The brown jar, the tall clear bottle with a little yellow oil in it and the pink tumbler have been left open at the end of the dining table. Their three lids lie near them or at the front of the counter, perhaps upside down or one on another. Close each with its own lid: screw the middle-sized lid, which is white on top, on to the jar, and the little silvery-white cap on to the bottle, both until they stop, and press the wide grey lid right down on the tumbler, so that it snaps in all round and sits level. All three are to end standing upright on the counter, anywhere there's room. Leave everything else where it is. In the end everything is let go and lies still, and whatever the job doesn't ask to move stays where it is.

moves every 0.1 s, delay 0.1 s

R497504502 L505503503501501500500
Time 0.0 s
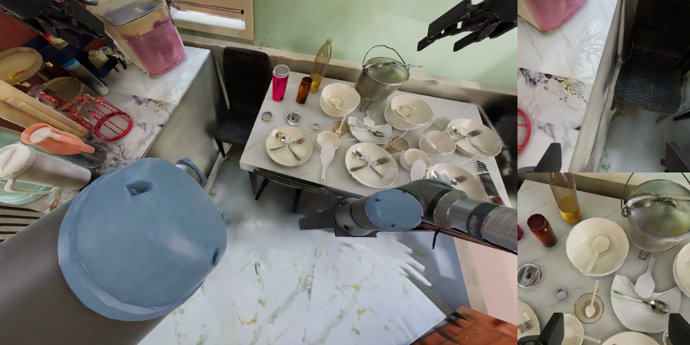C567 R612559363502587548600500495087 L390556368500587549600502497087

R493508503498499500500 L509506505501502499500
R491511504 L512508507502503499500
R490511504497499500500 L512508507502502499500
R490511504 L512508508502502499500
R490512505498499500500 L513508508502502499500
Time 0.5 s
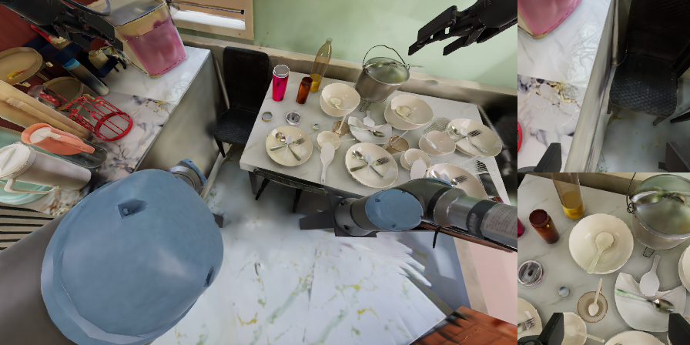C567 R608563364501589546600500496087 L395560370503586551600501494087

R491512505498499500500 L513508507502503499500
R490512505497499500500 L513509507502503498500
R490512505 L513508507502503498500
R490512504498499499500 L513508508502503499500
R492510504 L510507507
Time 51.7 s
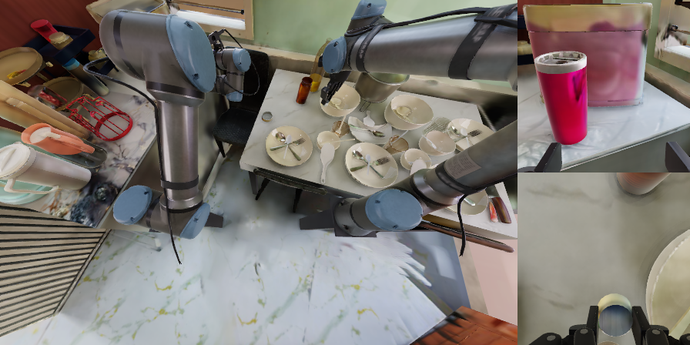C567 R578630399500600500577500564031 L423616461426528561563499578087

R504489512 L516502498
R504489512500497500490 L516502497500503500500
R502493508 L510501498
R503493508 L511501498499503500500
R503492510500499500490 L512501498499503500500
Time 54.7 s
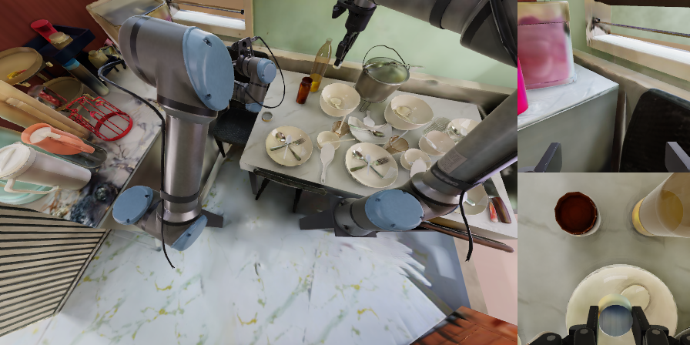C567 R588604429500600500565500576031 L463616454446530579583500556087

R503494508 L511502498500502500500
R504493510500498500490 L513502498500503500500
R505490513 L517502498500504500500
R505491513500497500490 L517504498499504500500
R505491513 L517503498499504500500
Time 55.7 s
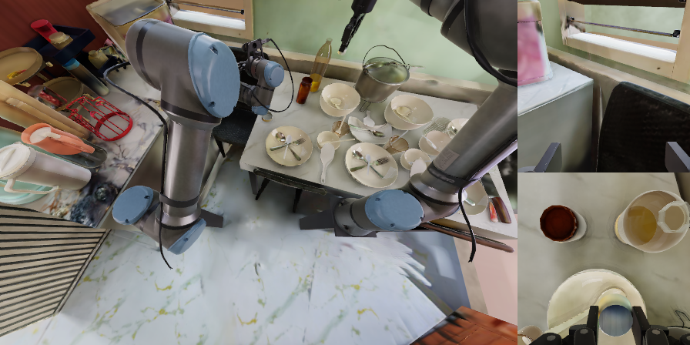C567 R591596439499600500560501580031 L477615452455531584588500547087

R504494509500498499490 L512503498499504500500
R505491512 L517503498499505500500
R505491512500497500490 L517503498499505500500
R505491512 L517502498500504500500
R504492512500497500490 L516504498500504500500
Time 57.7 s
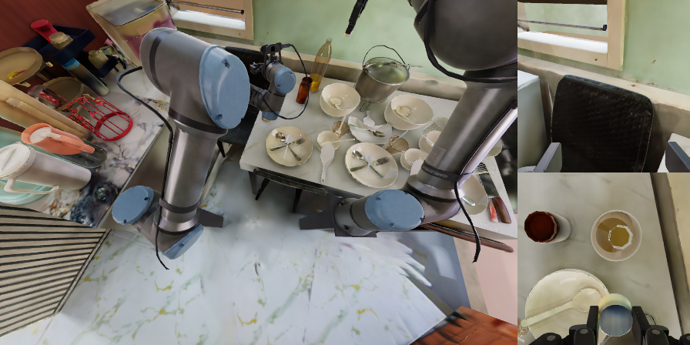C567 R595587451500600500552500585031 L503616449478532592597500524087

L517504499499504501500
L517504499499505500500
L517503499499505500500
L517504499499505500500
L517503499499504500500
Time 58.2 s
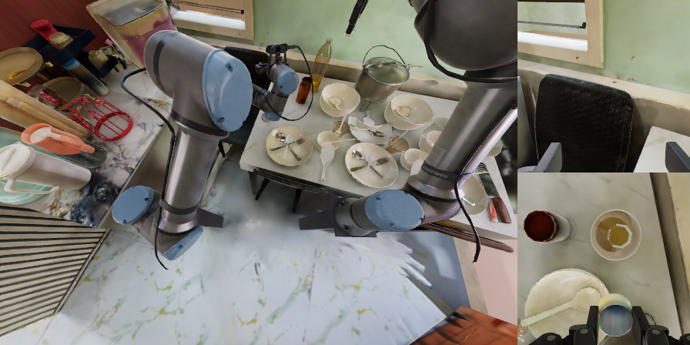C567 R595587451500600500552500585031 L511616449484533593599500517087

L511504499
L511504499499503500500
L513504499500504500500
L517503499500505501500
L517503499499504501500
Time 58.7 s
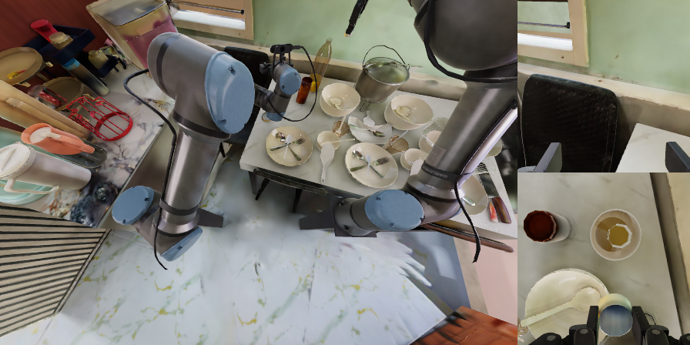C567 R595587451500600500552500585031 L517616448490533594599500511087

L517504499499504501500
L517505499499504500500
L517504499499505500500
L517503499499505500500
L511504500499503500500
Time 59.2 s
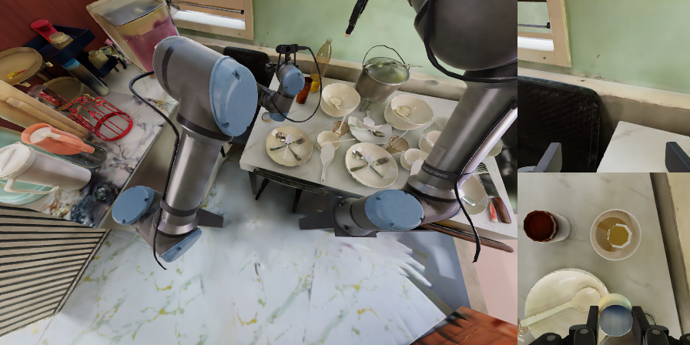C567 R595587451500600500552500585031 L524616448496534594600500504087

L511504500500503500500
L513504500500503500500
L518504500499504501500
L517503500499504501500
L517504500499504501500
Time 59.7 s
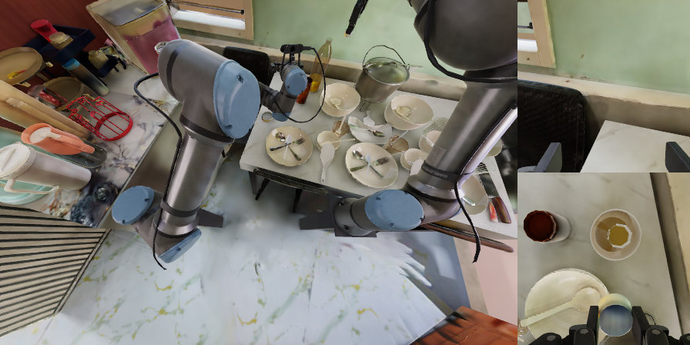C567 R595587451500600500552500585031 L531616448501534594600500499087

L517504499500504500500
L517504499499504500500
L517505499499504500500
L511504500499503501500
L512504500500503500500
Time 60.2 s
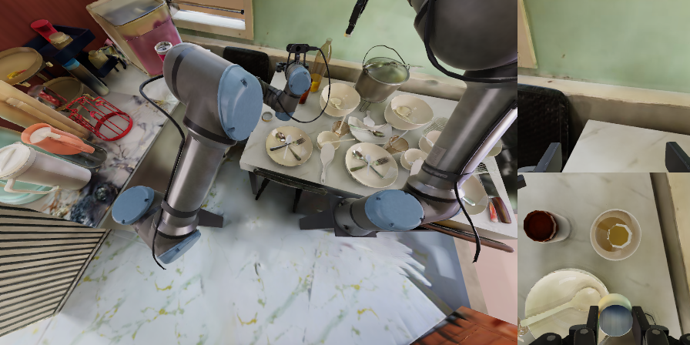C567 R595587451500600500552500585031 L538616447506534594600500493087

L512504501
L517504501499503500500
L517504500499503501500
L517504500499504501500
L517504500499504501500
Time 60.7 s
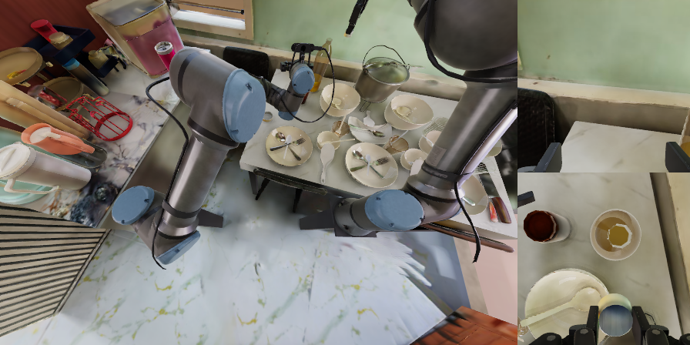C567 R595587451500600500552500585031 L544616447510534593599500489087

L517504500499503500500
L517505500499503500500
L511505500
L511505501500502501500
L513504500500502501500
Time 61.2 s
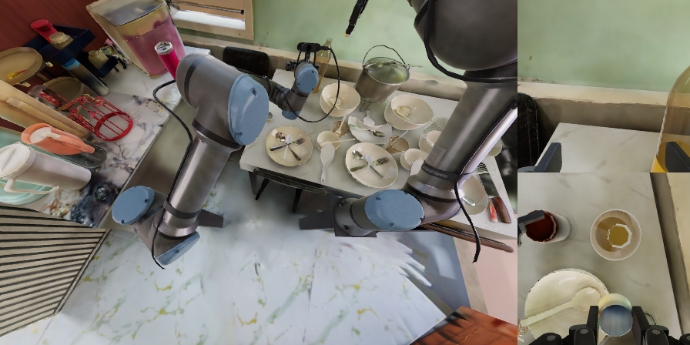C567 R595587451500600500552500585031 L551616447514535593599500485087

L517504501499503501500
L517504500
L517504501499502500500
L517505500500502500500
L516505501500503500500
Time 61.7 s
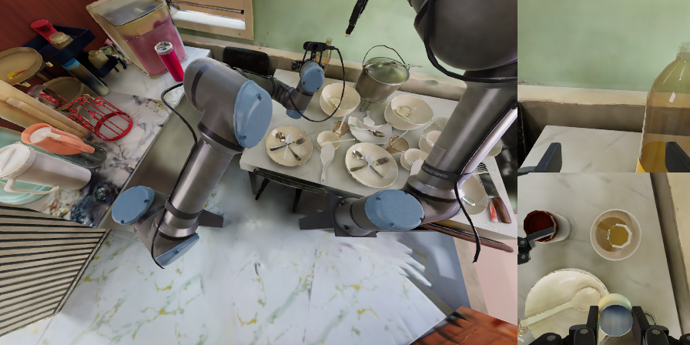C567 R595587451500600500552500585031 L558615448517535592598500482087

L517505501
L511504501
L511504500499501501500
L511505500
L515504501
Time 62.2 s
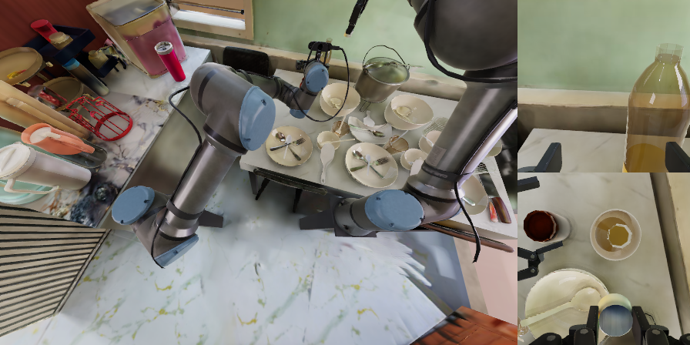C567 R595587451500600500552500585031 L564615448520535592598500479087

L513505501500501500500
L511504501
L510505500499502500500
L510504500
L509505500
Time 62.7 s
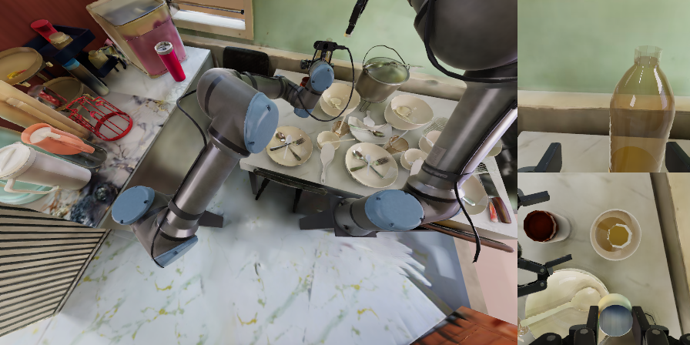C567 R595587451500600500552500585031 L569615448521536591597499477087

L508504501
L507505501
L506505501
L506505500
L505504500
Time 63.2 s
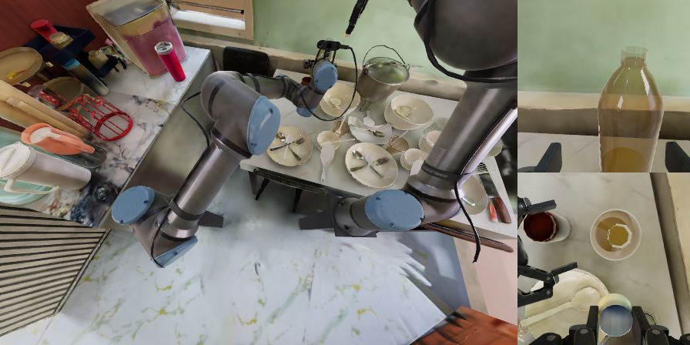C567 R595587451500600500552500585031 L573615449521535591597499477087

L505504500
L504505500
L504505500
L503505500
L503505501
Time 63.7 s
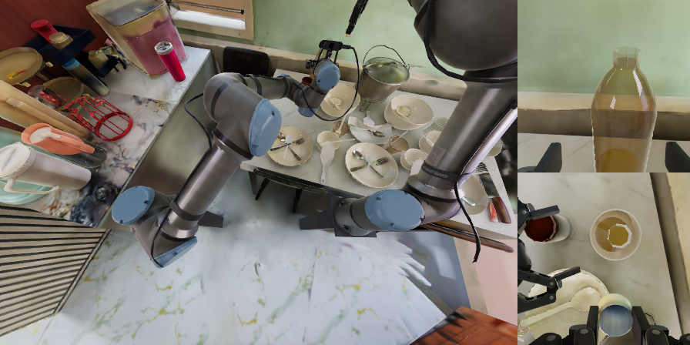C567 R595587451500600500552500585031 L575615449522535591597499477087

L503505501500501501500
L503505500
L503504500
L503504500
L503504500
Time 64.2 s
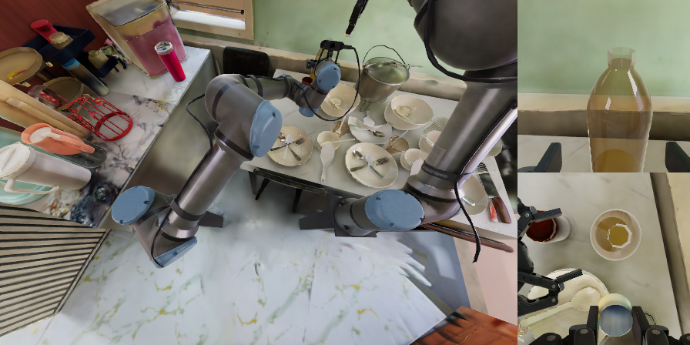C567 R595587451500600500552500585031 L576615449522535591597500476087

L503505500
L503505500
L503505500
L502505500
L501505500
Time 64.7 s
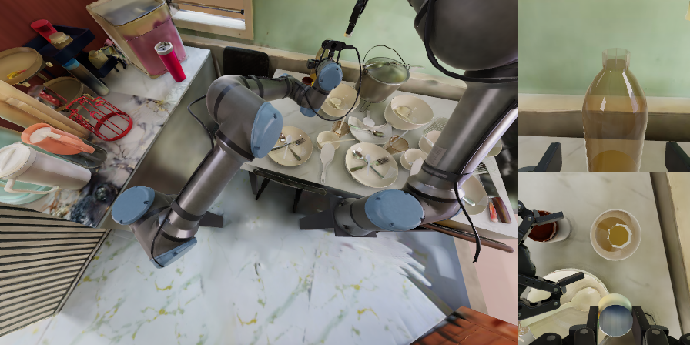C567 R595587451500600500552500585031 L577615449522535591597500476087

L501505500
L500505500
L500505500
L500505500
L500504500
L500504500
L500505500
L500504500
L500504500
L500504500
L500504500
L500504500
L500504500
L500503500
hold
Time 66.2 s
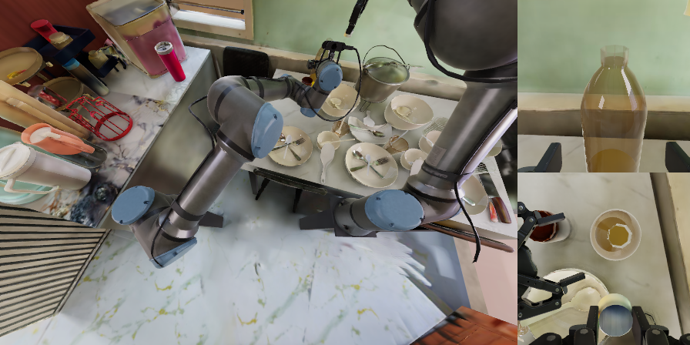C567 R595587451500600500552500585031 L577616449522536591597500476087

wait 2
L501501503
L501502505
L503504510
L503505513
L503504513
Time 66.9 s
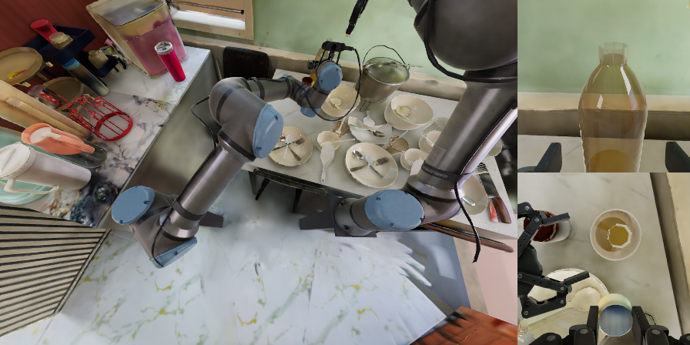C567 R595587451500600500552500585031 L578618451522536591597500476087

L503505512
L503505513
L503505514
L501503511
L501503510
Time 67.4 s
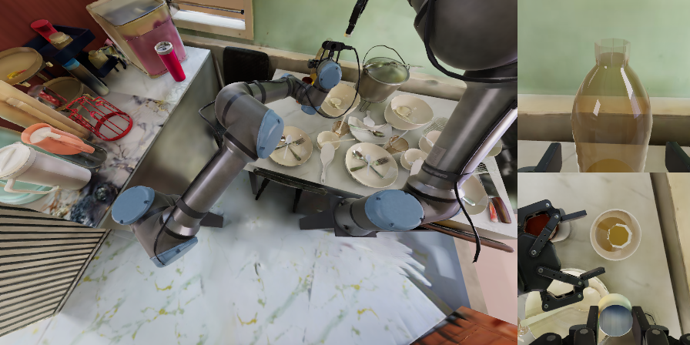C567 R595587451500600500552500585031 L580620457522536591597500476087

L501503509
L502504510
L501503509
L501503509
L500502508
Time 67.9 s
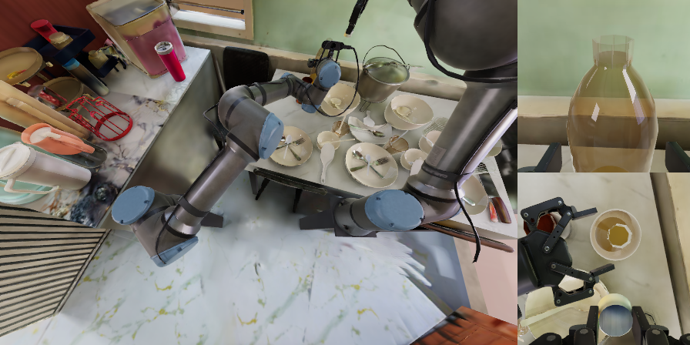C567 R595587451500600500552500585031 L581621460522536591597500476087

L500502507
L500502506
L500502506
L500502505
L500501505
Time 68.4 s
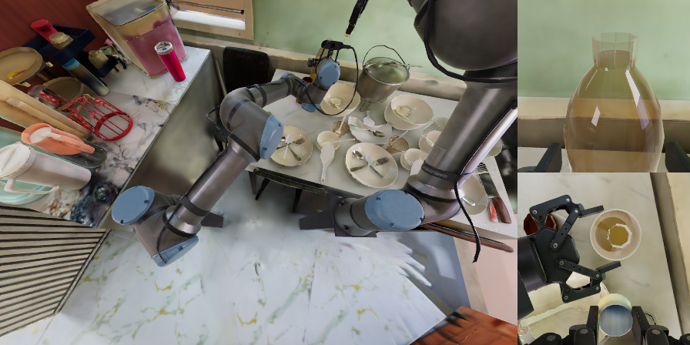C567 R595587451500600500552500585031 L581622463522536591597500476087

L500501504
L500501505
L500501504
L500501504
L500501503
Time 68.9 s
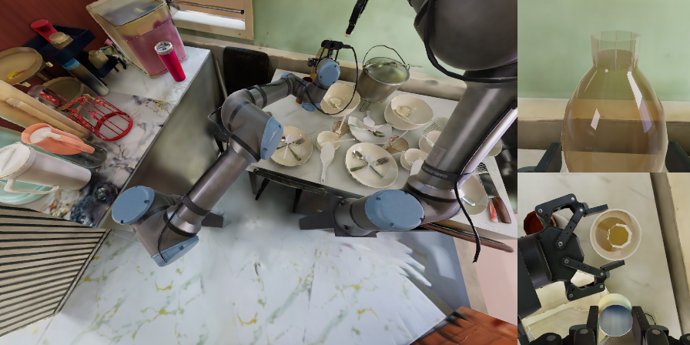C567 R595587451500600500552500585031 L582623464522536591597500476087

L500501504
L499500503
L499500503
L499501503
L500500504
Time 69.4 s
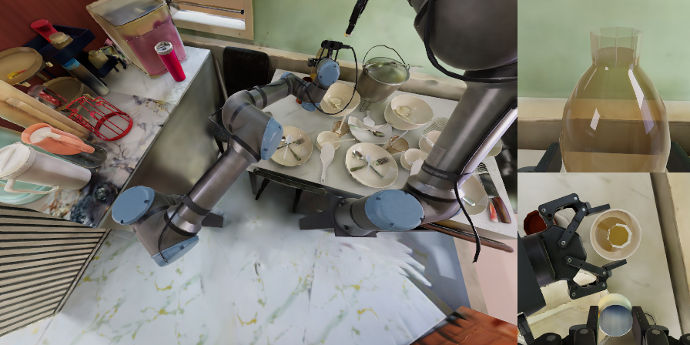C567 R595587451500600500552500585031 L582623465522536591597500476087

L500501504
L500501504
L499500503
L499500503500500500478
L499500502500500500478
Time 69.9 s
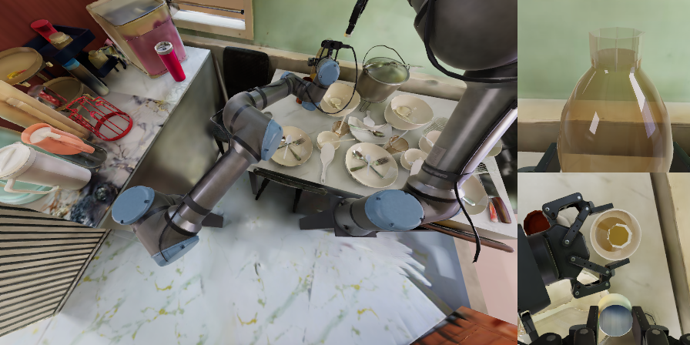C567 R595587451500600500552500585031 L582624466522536591597500476086

L499499501500500500479
L499500501500500500488
L499500501500500500488
L499500501500500500488
hold
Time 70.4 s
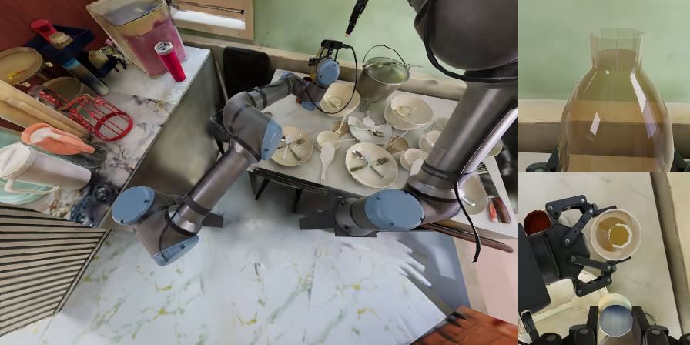C567 R595587451500600500552500585031 L582624466522535591597500476076

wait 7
R495501503
R490503507
R490503507
R490503507
R490503507
R487504509
R488503508
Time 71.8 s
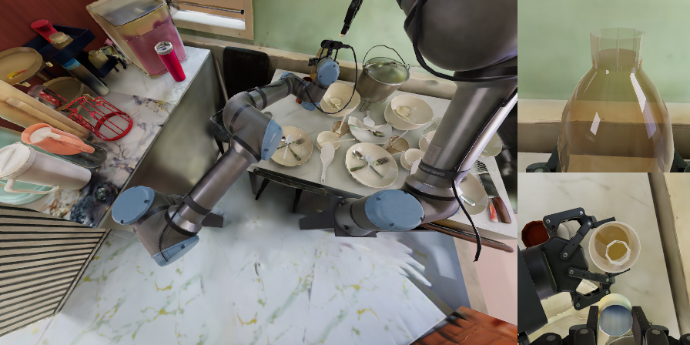C567 R591589455500600500552500585031 L582624466522535591597500476076

R488503508
R489502507
R490503506
R492503505
R493503505
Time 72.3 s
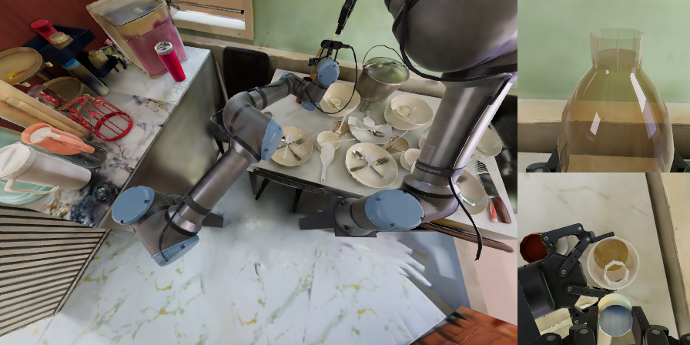C567 R586590458500600500552500585031 L582624466522535591597500476076

R493503504
R494503504
R494503503
R495502504
R494501503
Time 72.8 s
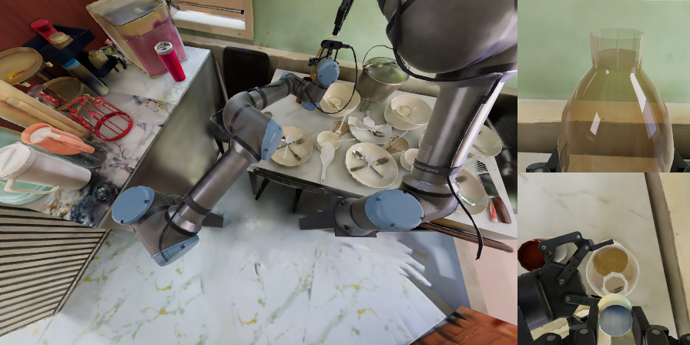C567 R584592459500600500552500585031 L582624466522535591597500476076

R495501503
R495502502
R496502502
R496501502
R497501502
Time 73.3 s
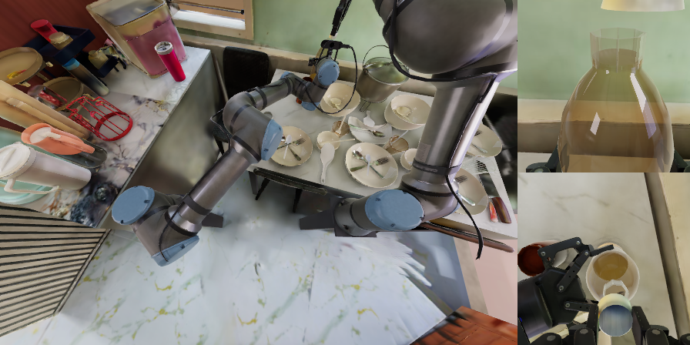C567 R583592460500600500552500585031 L582624466522535591597500476076

R497501502
R497501502
R496501502
R497501501
R497502501
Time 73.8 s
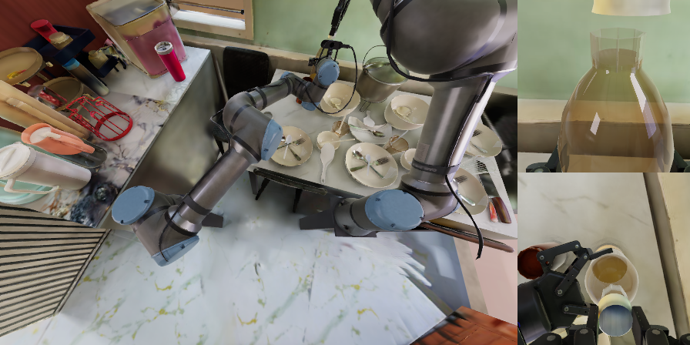C567 R582593461500600500552500585031 L582624466522535591597500476076

R498502501
R497503501
R497503501
R497503501
R498502501
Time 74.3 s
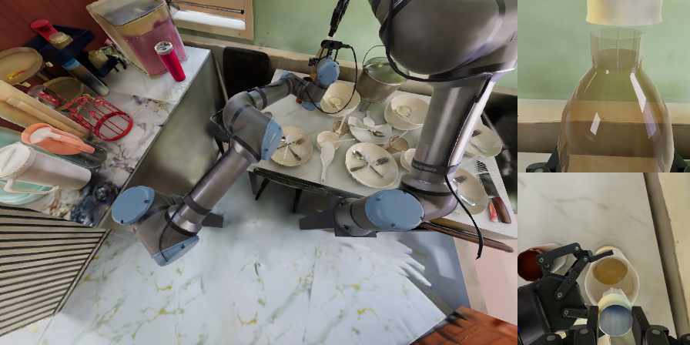C567 R581594461500600500552500585031 L582624466522535591597500476076

R498501501
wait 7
R500501500
R500503500500500499490
R500505500
R500504500
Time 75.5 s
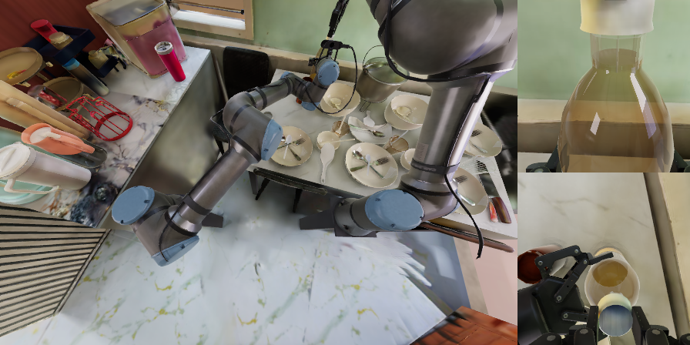C567 R581595462500600500552500585031 L582624466522535591597500476076

R501504500
R500504499
R500505499
R500504499
R500502499
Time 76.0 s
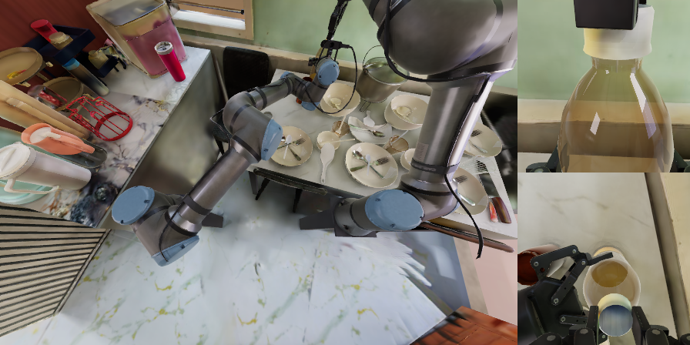C567 R581597462501600500552500585031 L582624466522535591597500476076

R500502499
R500501499500510500490
R500501499500520500490
R500501499499528500490
R500502499499528500490
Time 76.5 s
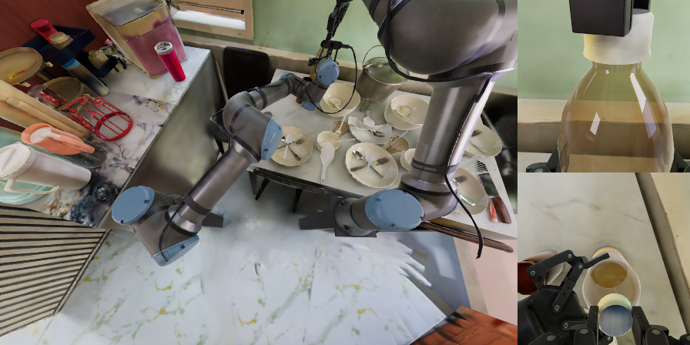C567 R581598462501600500568499573031 L582624466522535591597500476076

R500502499499527500490
R500502499500527500490
R500502499500527500490
R500502499500528500490
R500501498500527500490
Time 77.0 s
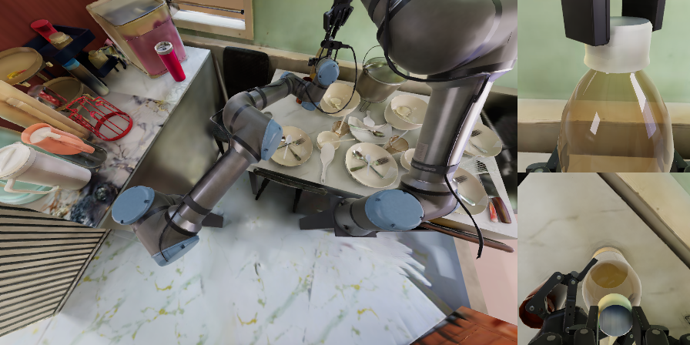C567 R581599462501600500593499537031 L582624466522535591597500476076

R500501499500527501490
R500500498500527501490
R500501499500528500490
R500501499500528500490
R500500500500500500490
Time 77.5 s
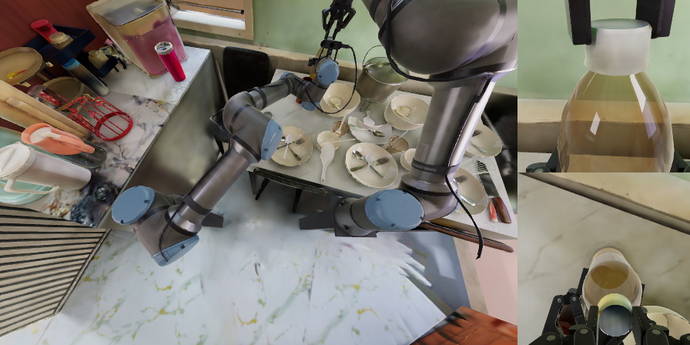C567 R581599462500600500600500494032 L582624466522536591597500476076

R500500500500500500490
R501499500
R501500500500508500490
hold
hold
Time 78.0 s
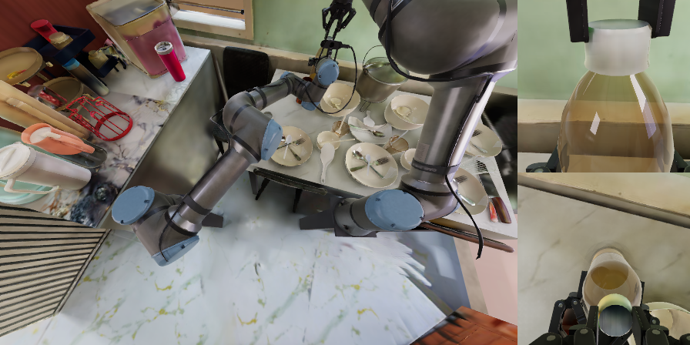C567 R581599462500600500600500494031 L582624466522536591597500476076

R501500500500513500490
R501500500500525500490
R500500500500535500490
R500500500500500500490
R500500500500500500490
R501499500500496500490
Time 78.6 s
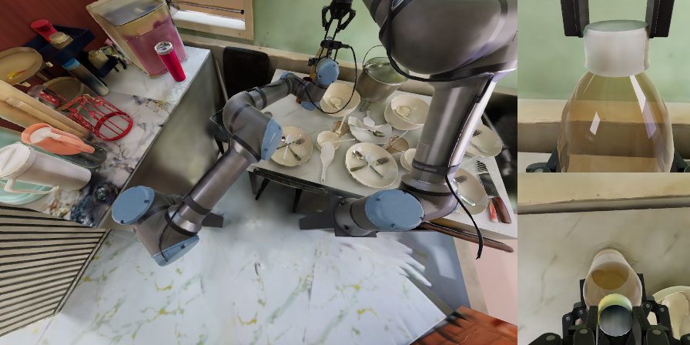C567 R581598463500600500597500478031 L582624466522535591597500476076

R500500499500509500490
hold
hold
hold
R501500499500500500514
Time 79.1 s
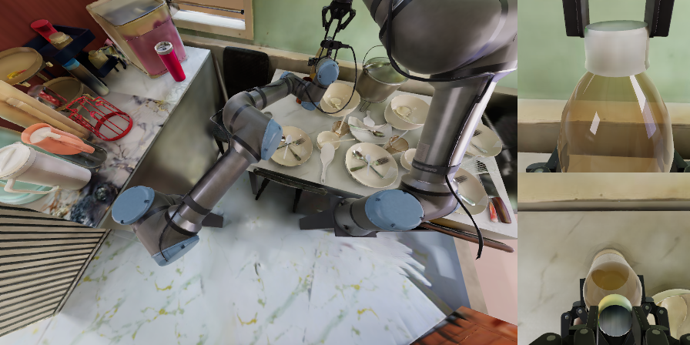C567 R581598463500600501595500470031 L582624466522535591597500476076

R501501498499500500514
R501502498499500500514
R501502497499500500506
R502502498
R502502498
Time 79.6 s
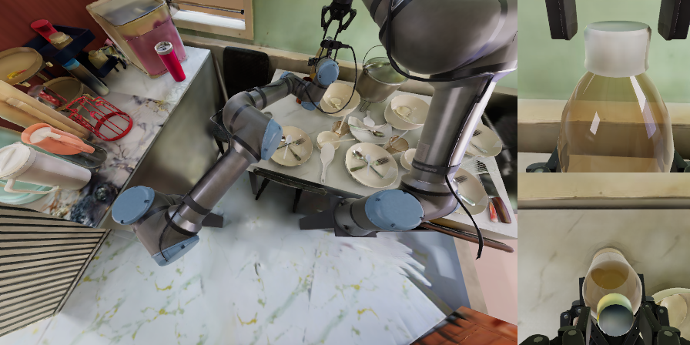C567 R581600462500600499595500470045 L582624466522535591597500476076

R502499499500478500500
R502499499500456500500
R502498499500439500500
R501500499500439500500
R500500499500439500500
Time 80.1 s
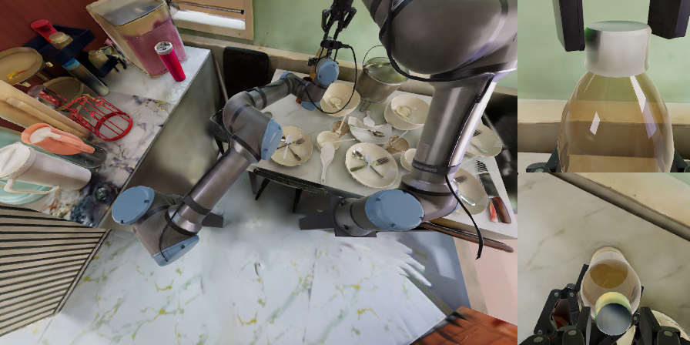C567 R581599462500600500595500532045 L582624466522535591597500476076

R500500499500439500500
R501500499500439500500
R501500499500439500500
R500499500500439500500
R500498500500439500500
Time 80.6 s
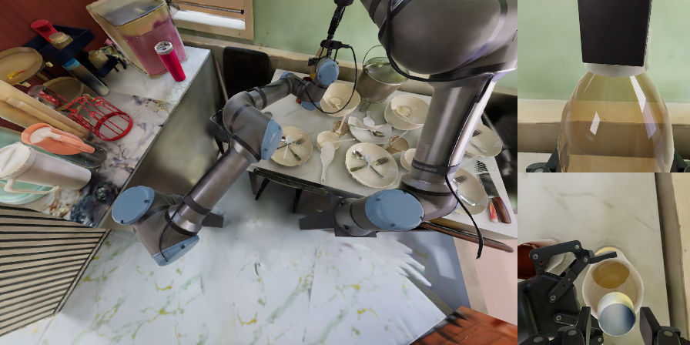C567 R581600462500600500526500597045 L582624466522535591597500476076

R500498499500461500472
R501498499501484500472
R501498499501501500474
R501498499500500500486
R501499499500500500486
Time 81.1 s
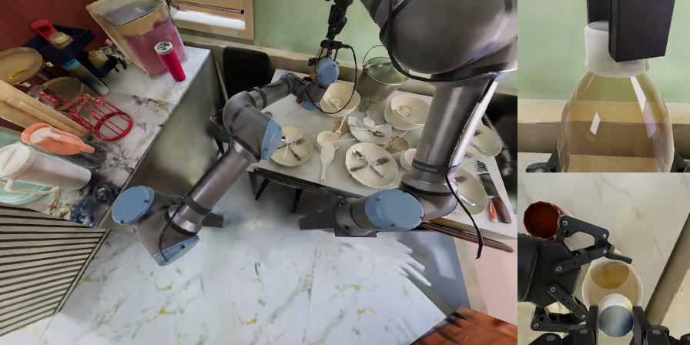C567 R581600462500600500493500600032 L582624466522535591597500476076

R501499499500500500486
hold
R501498499
R501498499
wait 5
R500499499500512500490
R500500499500524500490
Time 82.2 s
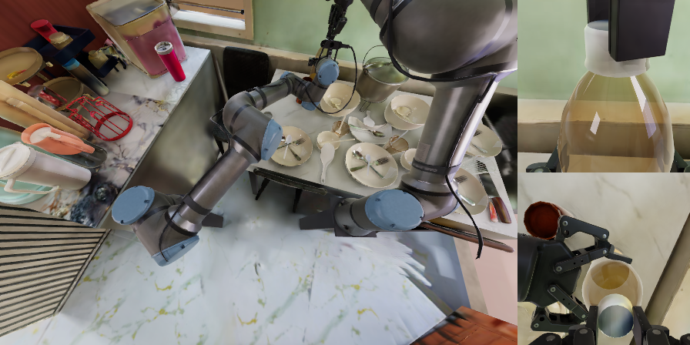C567 R581600462500600500496500600032 L582624466522535591597500476076

R500500499499533500490
R500501499499533500490
R501502500500534500490
R501503500500534500490
R501503500500534500490
